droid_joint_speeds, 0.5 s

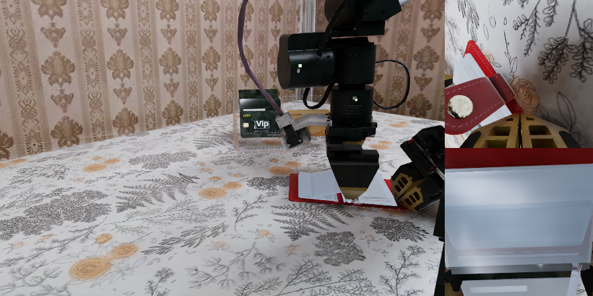R joints 56 131 103 -64 0 22, 237 48 23, -3 -4 -100, 56 -83 2, 93. L joints -77 96 38 -14 -35 31, 156 37 13, 61 -13 -78, -76 17 -62, 0. Camera -8 536 228, 69 -65 -30, -69 -73 0

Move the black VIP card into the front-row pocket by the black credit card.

[0.00, 0.00, 0.00, 0.00, 0.01, 0.00, 0.00, 0.00, 0.00, 0.00, 0.00, 0.00, 0.00, 1.00]
